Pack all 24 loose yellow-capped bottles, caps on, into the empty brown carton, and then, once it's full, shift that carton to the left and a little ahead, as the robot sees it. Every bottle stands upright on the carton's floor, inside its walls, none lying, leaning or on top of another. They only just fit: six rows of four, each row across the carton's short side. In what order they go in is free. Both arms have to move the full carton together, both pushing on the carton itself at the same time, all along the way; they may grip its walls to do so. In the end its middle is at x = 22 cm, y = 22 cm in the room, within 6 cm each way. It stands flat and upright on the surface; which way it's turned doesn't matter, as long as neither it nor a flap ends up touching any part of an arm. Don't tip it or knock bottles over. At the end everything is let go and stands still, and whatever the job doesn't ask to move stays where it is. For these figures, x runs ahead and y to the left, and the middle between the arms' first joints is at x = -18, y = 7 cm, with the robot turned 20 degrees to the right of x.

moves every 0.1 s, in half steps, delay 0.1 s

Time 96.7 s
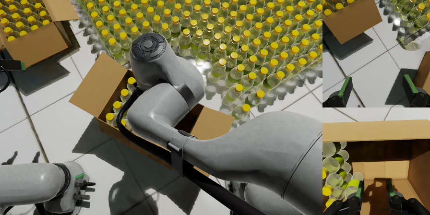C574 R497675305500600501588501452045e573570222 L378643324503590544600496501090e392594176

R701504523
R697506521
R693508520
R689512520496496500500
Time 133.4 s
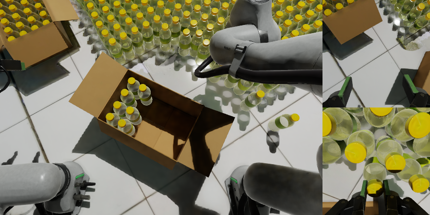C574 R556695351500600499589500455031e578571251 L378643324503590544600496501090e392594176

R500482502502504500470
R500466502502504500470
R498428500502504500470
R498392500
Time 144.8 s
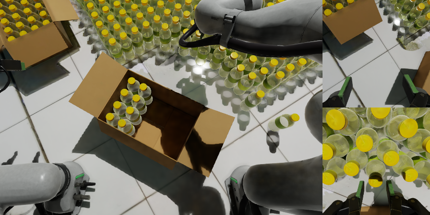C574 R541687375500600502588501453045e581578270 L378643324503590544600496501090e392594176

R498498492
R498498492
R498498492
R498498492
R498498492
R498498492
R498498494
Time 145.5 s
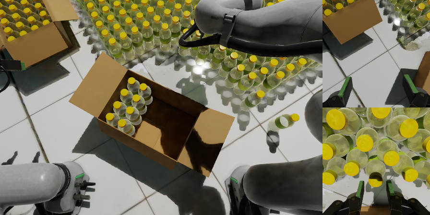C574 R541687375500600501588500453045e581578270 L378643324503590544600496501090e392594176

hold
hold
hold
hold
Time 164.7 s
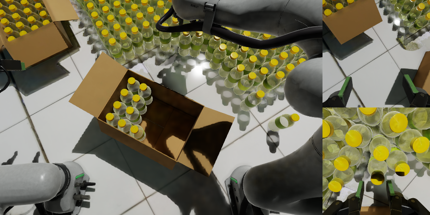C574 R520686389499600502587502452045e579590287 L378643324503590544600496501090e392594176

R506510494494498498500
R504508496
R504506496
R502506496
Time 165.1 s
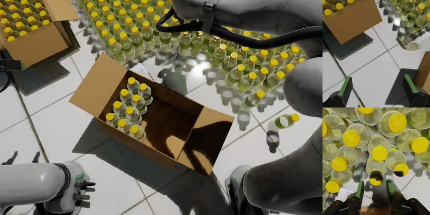C574 R520686389500600501588501452045e579590287 L378643324503590544600496501090e392594176

R502506496
R502508494
R502520494
R502532494
R502546494
R502554494
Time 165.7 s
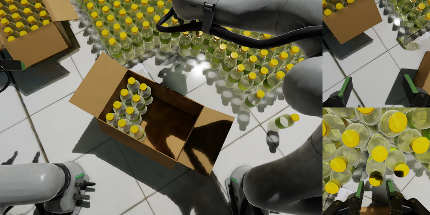C574 R520688388500600500588500452045e578591288 L378643324503590544600496501090e392594176

R502550496
R500544498
R500530498
R500520498
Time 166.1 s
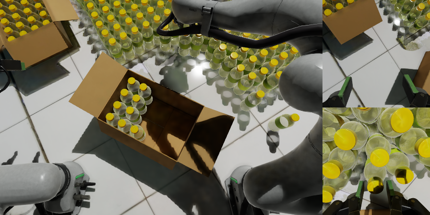C574 R520694388500600498588499452045e578593290 L378643324503590544600496501090e392594176

R500514498
R502510498
R502510496
R502508496
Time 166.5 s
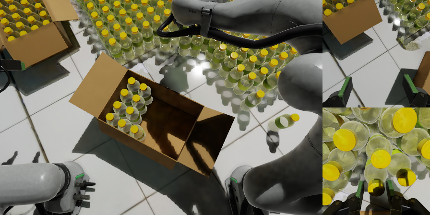C574 R520695388500600499588499452045e578593290 L378643324503590544600496501090e392594176

R502508496
R502508496
R502508496
R502506496
R502502498
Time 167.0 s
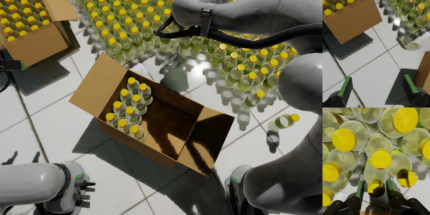C574 R520696388500600499588500453045e578593290 L378643324503590544600496501090e392594176

hold
R502496498
R502496498
R502496498
R502496498
R502496498
R502496498
R502496498
R502496498
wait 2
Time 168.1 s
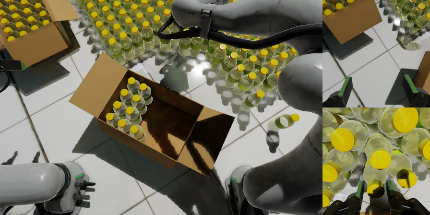C574 R520696388500600499588499453045e578593290 L378643324503590544600496501090e392594176

hold
hold
hold
hold
R500500500500500500460
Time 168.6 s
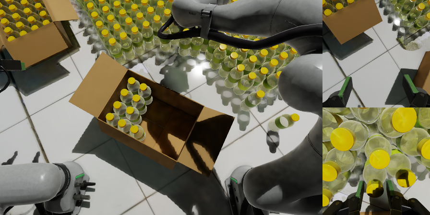C574 R521696388500600499588499453045e578593290 L378643324503590544600496501090e392594176

R500500500500500500460
R500500500500500500460
R500498500500500500467
R500484500500500500470
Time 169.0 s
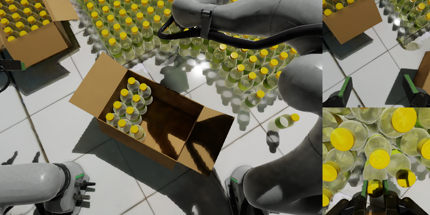C574 R521695388500600499588499453030e578592290 L378643324503590544600496501090e392594176

R500468500500500500470
R500432500500500500470
R500398498
R497354490
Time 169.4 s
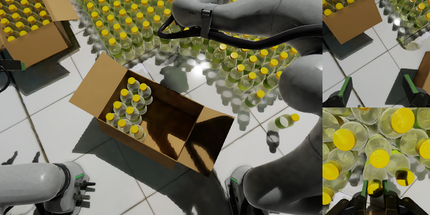C574 R521692388501600501588500452030e578591287 L378643324503590544600496501090e392594176

R491322483
R482306467
R474304455
R462318428496496504490
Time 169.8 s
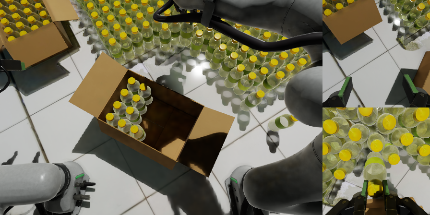C574 R520667386502600502587499451030e576585280 L378643324503590544600496501090e392594176

R455332409496496504490
R444362383494496504490
R437386364494496502490
R430422346
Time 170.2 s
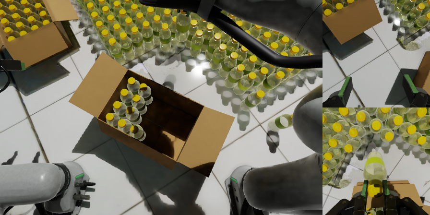C574 R512645372500600501588500453030e574578268 L378643324503590544600496501090e392594176

R429450332
R431474326
R437486324
R443492337
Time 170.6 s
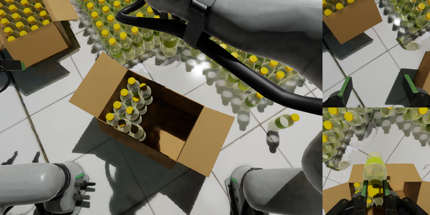C574 R500639351500600500589500454030e571573255 L378643324503590544600496501090e392594176

R446494351
R451496373
R454498391
R458502416
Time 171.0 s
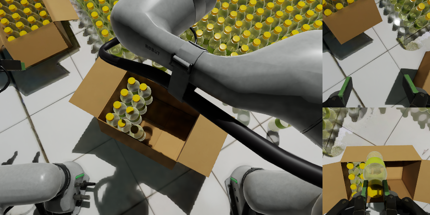C574 R492640326502600499589498454030e569570238 L378643324503590544600496501090e392594176

R464506432
R470510454
R476510471
R481504483
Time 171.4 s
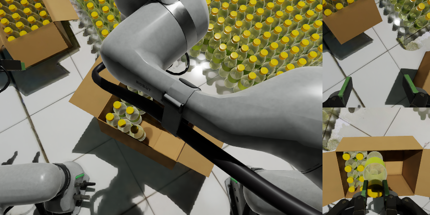C574 R489642318503600500588498453030e569569231 L378643324503590544600496501090e392594176

R480498491
R480492495
R480488495
R480488495
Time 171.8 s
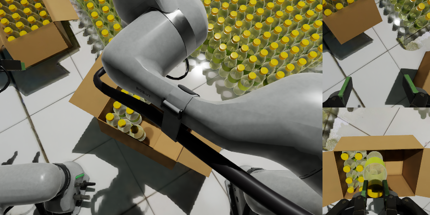C574 R489643317503600500588498453030e569569230 L378643324503590544600496501090e392594176

R480488495
R480488495
R480486495
R480486495
R482488495
R484488497
R484490497
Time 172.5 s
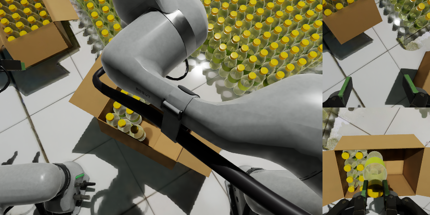C574 R488643317502600500588498453030e569569230 L378643324503590544600496501090e392594176

R484490497
R484490497
R484490497
R484490497
R488490499
R492490502
R496492504
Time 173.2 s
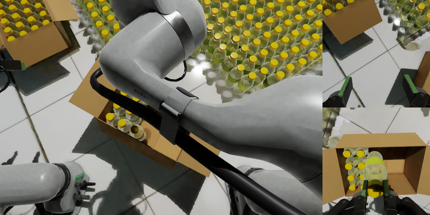C574 R487642316501600500588499453030e569569229 L378643324503590544600496501090e392594176

R498494504
R500496504
R500496504
R500496504
R500496504
R500496504
R500496504
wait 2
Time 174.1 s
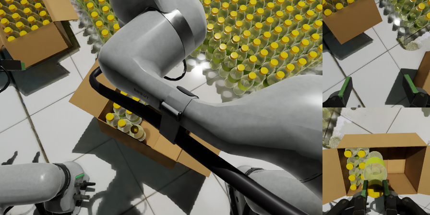C574 R487642317500600500588500452030e569570230 L378643324503590544600496501090e392594176

hold
hold
hold
hold
hold
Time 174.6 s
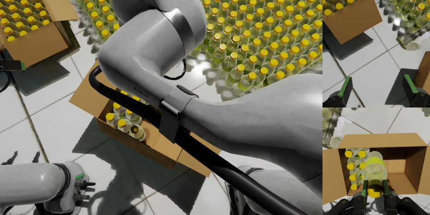C574 R486642317500600500588500453030e569570230 L378643324503590544600496501090e392594176

hold
hold
hold
hold
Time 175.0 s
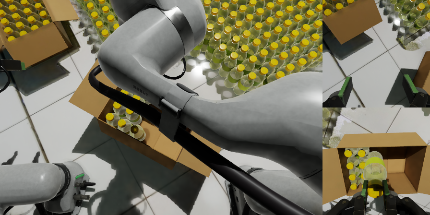C574 R486642317500600499588499453030e569570230 L378643324503590544600496501090e392594176

hold
R500516498
R500532498
R502562500
R502586502
R503602510
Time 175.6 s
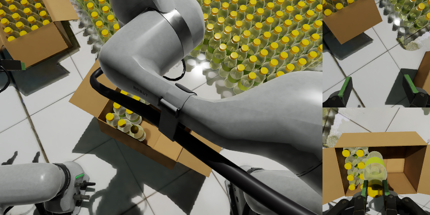C574 R487645316501600498588498453030e569570231 L378643324503590544600496501090e392594176

R505608516
R507610518
R509608519506500500490
R509608515508500500490
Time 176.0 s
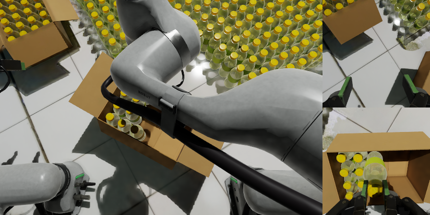C574 R487662317500600496588498453030e568570235 L378643324503590544600496501090e392594176

R507608512508500498490
R506608508508500498490
R504608506508500498490
R502600506508500498490
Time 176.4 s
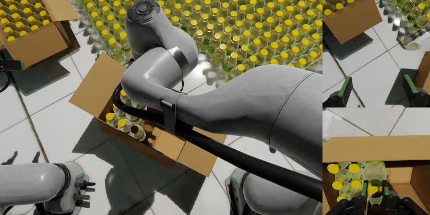C574 R487675318500600496588498453030e568570240 L378643324503590544600496501090e392594176

R502594504508500498490
R502578504506500500490
R502566504506500500490
R502552504506500500490
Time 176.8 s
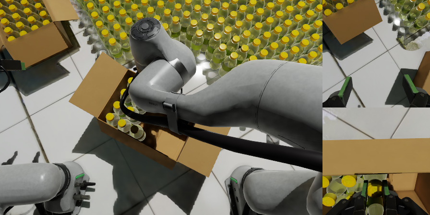C574 R487688318500600496588498453030e568571248 L378643324503590544600496501090e392594176

R502542504508500500490
R502536502508500500490
R502532502508500498490
R502524502508500498490
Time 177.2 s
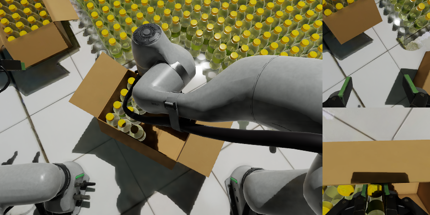C574 R487693318500600496588498453030e568572251 L378643324503590544600496501090e392594176

R502518502508500500490
R502514502508500500490
R502510500508500500490
R504510500508500500490
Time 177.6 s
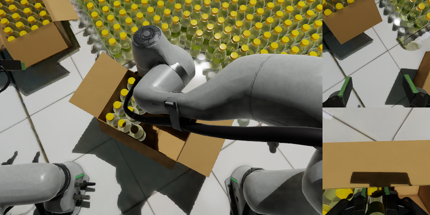C574 R487694318500600496588498453030e568572252 L378643324503590544600496501090e392594176

R504510500508500500490
R504510500508500500490
R504510502508500500490
R504510502508500500490
R504508500508500498490
R504506500508500498490
R504506500508500498490
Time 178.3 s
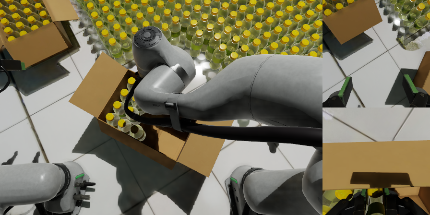C574 R487694318500600497588498453030e568572252 L378643324503590544600496501090e392594176

R504506500506500498490
R504506500506500498490
R504506500506500500490
R504506500506498500490
R504506500506498500490
R504506500506498500490
R504506500506498500490
R504506500506498498490
R504506500506498498490
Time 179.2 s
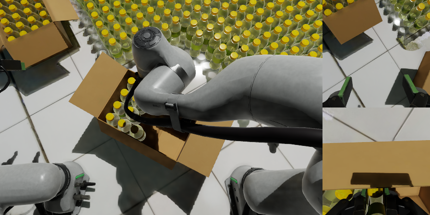C574 R487694319500600497588499453030e568572252 L378643324503590544600496501090e392594176

R504506500
R504506500
R504504500
R504504500
R504504500
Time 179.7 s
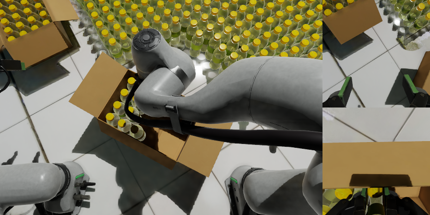C574 R487694318500600498589499454030e568572252 L378643324503590544600496501090e392594176

R504504502502502500515
R504502502502502500515
R504486502502502500515
R504468498500502498509
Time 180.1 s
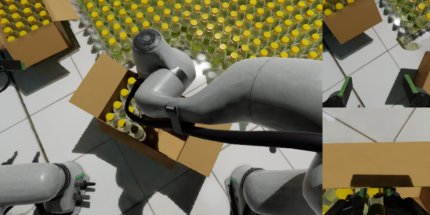C574 R487694319500600499588500453040e568572251 L378643324503590544600496501090e392594176

R508428496
R510392493
R558388503
R605400514496496498500
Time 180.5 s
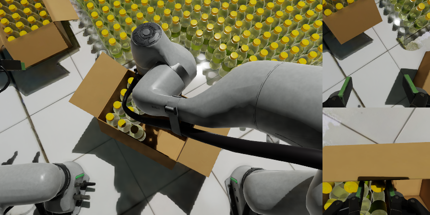C574 R488686321500600502587501451045e568571245 L378643324503590544600496501090e392594176

R651436524494496498500
R677468528494496498500
R685492526492496500500
R683504522492496500500
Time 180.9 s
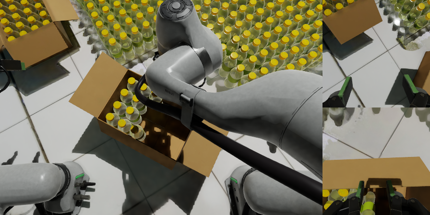C574 R511675330501600503587501451045e571569232 L378643324503590544600496501090e392594176

R679506520492494500500
R675506519492494502500
R669510521492494502500
R667514523492494502500
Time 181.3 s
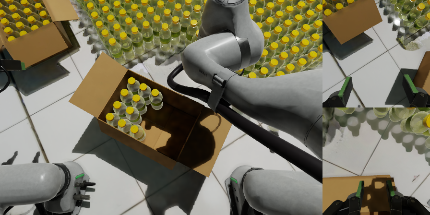C574 R536675336501600503587500451045e573569228 L378643324503590544600496501090e392594176

R653520524494494502500
R643526524494494502500
R621534523496494500500
R605542522496494500500
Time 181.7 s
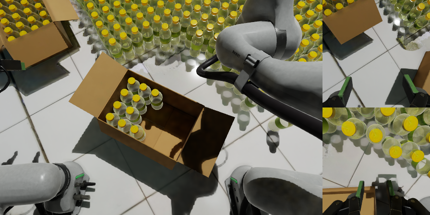C574 R560677341501600502587500450045e575569229 L378643324503590544600496501090e392594176

R577552518494494500500
R557558513494492502500
R534554508494492502500
R518548503494492502500
